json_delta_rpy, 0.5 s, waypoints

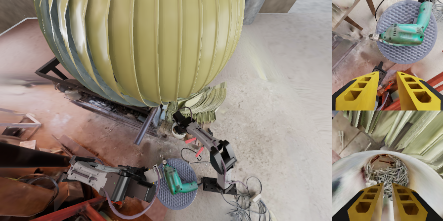R 344 -26 59, 17 12 -98, 58 -81 0, 12. L 8 123 214, 16 -27 -95, -85 -52 1, 30. Camera 53 5 887, 48 11 -87, 12 -99 -6

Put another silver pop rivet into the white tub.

{"right": {"position": {"x": 2.8, "y": 53.6, "z": 102.6}, "rotation": {"roll": 11.2, "pitch": -20.1, "yaw": -4.7}, "grip": 0.21}, "left": {"position": {"x": 0.4, "y": -0.2, "z": -0.4}}}
